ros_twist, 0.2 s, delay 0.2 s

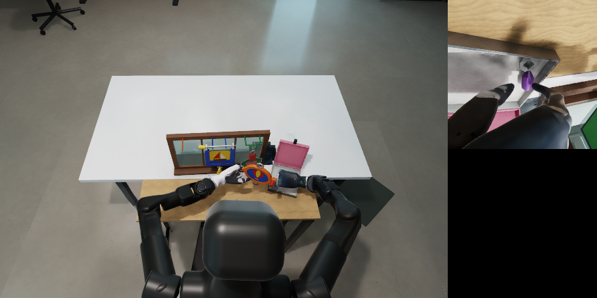R 521 -220 29, 48 25 -84, -13 97 21, 25, tips 1 91 168, 1 137 181, -12 97 120, -32 101 120, -51 103 118. L 461 -71 180, -35 -94 2, 93 -35 -8, 12, tips -13 114 154, -13 154 160, 5 116 106, 20 117 104, 41 119 104. Camera -81 41 1200, 56 1 -83, 3 -100 1

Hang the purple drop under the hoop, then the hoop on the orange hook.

right_twist: {linear: {x: 0.004, y: 0.009, z: -0.011}, angular: {x: 0.00, y: 0.00, z: 0.00}}
right_gripper: {position: 0.031}
right_thumb: {thumb_x: 0.000, thumb_y: 0.000, thumb_z: 0.000}
right_index: {index_x: 0.000, index_y: 0.000, index_z: 0.000}
right_middle: {middle_x: 0.000, middle_y: 0.000, middle_z: 0.000}
right_ring: {ring_x: 0.000, ring_y: 0.000, ring_z: 0.000}
right_little: {little_x: 0.000, little_y: 0.000, little_z: 0.000}
left_twist: {linear: {x: 0.000, y: 0.000, z: 0.000}, angular: {x: 0.00, y: 0.00, z: 0.00}}
left_gripper: {position: 0.000}
left_thumb: {thumb_x: 0.000, thumb_y: 0.000, thumb_z: 0.000}
left_index: {index_x: 0.000, index_y: 0.000, index_z: 0.000}
left_middle: {middle_x: 0.000, middle_y: 0.000, middle_z: 0.000}
left_ring: {ring_x: 0.000, ring_y: 0.000, ring_z: 0.000}
left_little: {little_x: 0.000, little_y: 0.000, little_z: 0.000}
